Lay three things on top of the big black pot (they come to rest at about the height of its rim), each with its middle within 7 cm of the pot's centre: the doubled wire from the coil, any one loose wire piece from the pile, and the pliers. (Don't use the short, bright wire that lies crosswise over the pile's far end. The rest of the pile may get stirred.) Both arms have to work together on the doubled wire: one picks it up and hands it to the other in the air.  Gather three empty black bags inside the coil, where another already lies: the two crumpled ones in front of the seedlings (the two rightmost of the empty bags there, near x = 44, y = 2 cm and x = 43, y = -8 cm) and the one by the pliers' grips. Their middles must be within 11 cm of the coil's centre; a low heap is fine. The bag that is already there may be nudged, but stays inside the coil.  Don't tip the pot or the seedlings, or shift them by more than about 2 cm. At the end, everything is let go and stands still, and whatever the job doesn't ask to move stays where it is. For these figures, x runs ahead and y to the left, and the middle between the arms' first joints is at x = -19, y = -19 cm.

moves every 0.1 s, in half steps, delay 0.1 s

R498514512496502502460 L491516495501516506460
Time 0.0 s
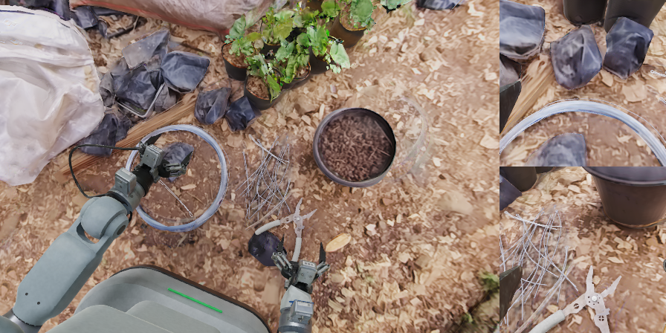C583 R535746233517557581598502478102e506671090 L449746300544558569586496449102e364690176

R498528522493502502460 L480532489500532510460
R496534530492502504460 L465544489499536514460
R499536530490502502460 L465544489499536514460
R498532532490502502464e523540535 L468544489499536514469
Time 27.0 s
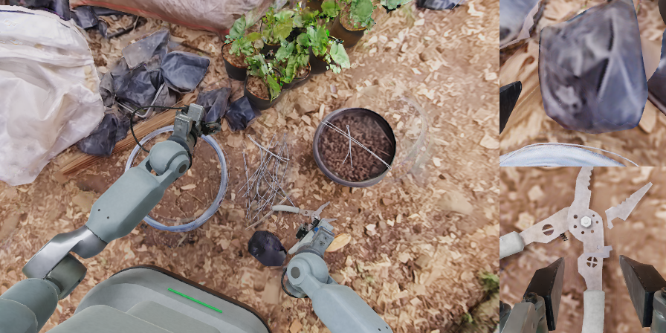C583 R550792236520592533583502444043e581666160 L464781333523574563595499467101e392705218

R501512498 L502508510
R501512498 L502510507e490492528
R501514498 L504512508e488490534
R501512498 L498510512
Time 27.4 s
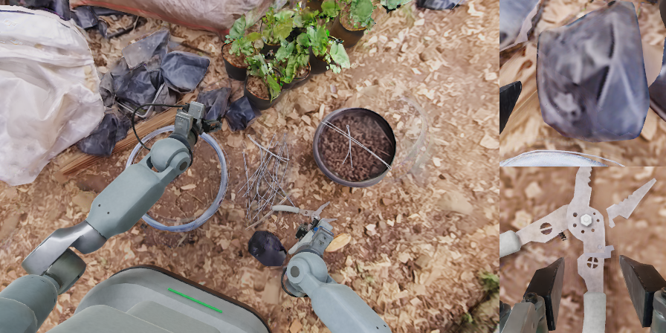C583 R549795236520592533583502444043e580667160 L465783335523574563595498468101e392704221

R501512498 L501510508
R500512500 L501512508
R498512499 L502510507e495492525
R501508498 L505510507e496490527
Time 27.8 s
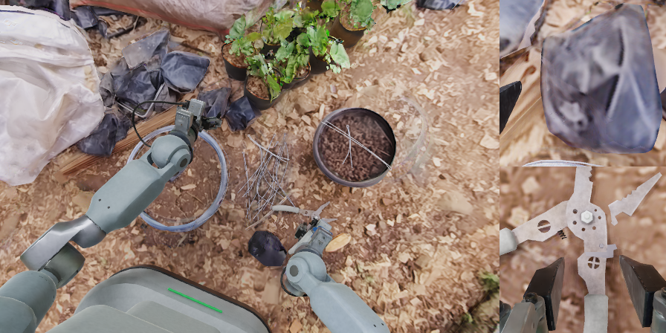C583 R549797236520592532583502444043e580668161 L465784337523575563595498468101e391703224

R501506498 L501512511
R501504498 L501512508
R500504500 L501512506
R500504500 L506512505
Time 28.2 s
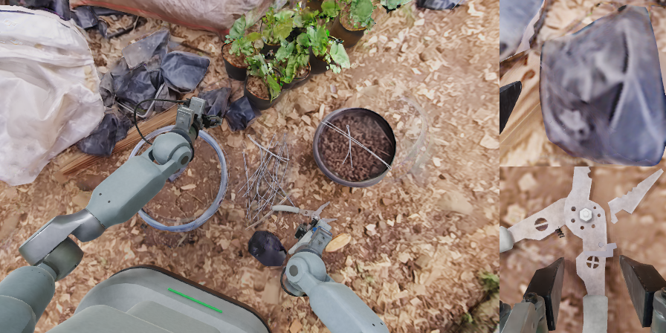C583 R550798236520592532583502444043e579669161 L465786339522574563595499468101e391702228

R500504500 L506510505e501494521
R500504500 L506512505e499492523
R500506500 L500512510
R500504500 L499512507
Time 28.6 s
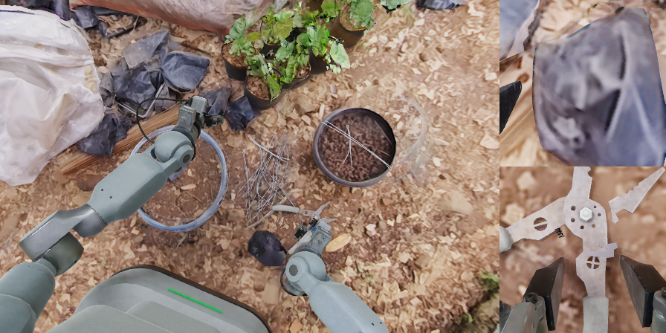C583 R549799236520592532583502444043e579669161 L466788341523574563595499467101e392701231

R501504498 L502512507
R501504498 L506514505
R500500500 L500500500
L500500500
